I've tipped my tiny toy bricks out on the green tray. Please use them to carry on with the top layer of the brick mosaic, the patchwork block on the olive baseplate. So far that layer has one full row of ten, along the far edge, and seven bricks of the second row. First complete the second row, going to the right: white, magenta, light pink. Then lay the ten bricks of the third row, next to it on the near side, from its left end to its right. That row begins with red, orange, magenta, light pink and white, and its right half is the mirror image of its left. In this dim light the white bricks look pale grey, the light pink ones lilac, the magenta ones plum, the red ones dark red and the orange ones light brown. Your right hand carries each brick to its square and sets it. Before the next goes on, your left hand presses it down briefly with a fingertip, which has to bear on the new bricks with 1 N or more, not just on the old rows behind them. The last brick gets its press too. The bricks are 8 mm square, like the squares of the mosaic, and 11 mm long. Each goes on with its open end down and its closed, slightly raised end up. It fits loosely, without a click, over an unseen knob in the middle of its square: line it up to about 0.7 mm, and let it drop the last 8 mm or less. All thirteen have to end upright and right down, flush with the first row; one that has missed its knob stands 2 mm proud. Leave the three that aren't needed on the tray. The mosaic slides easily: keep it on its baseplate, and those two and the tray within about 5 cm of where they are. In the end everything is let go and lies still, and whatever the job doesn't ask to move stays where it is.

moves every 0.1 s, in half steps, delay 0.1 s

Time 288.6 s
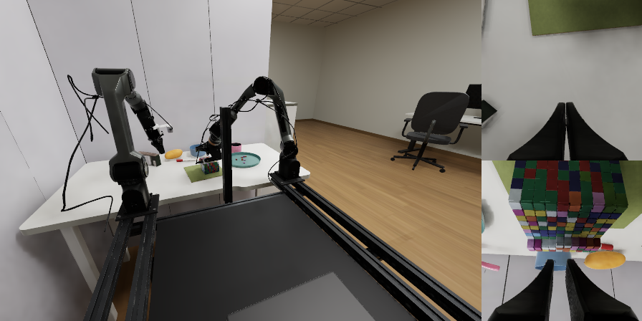C523 R462587472467570563412500453012 L405579458524597509540498408000

R561488532477536498500
R572496542476540496500
R578502549476542496500
R580504550476542496500
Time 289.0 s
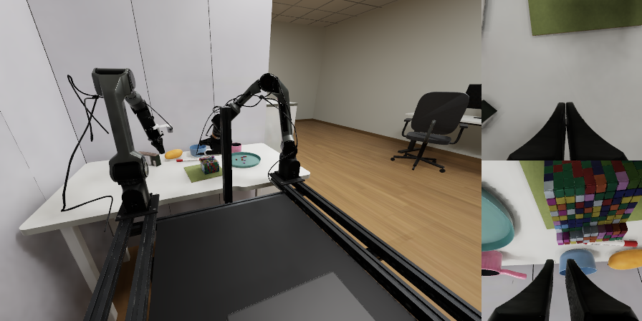C523 R470584477478578559405495470012 L405579458524597509540498408000

R556504535484528497500
R554506534484528498500
R561508538482532498500
R547506529485526499500
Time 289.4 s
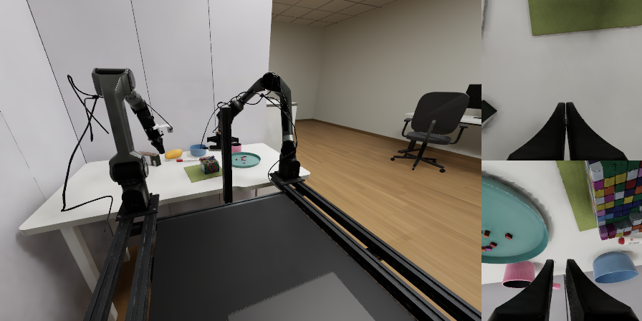C523 R479585482489584554401495487012 L405579458524597509540498408000

R544506526487524500500 L528500512502510501500
R542506525487524500500 L555502524502520501500
R545508529487526500500 L573502532504528501500
R548510532487528502500 L581504535504530501500
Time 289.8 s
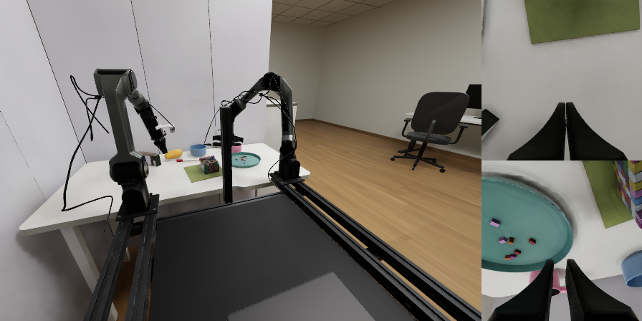C523 R487587487496588547400494503012 L408579460525597508537498407000

R548510532485530501500 L583506536504530501500
R547510529485530501500 L581506535504528501500
R545512529485528501500 L583508536504528501500
R546518527485528501500 L584508534504526501500
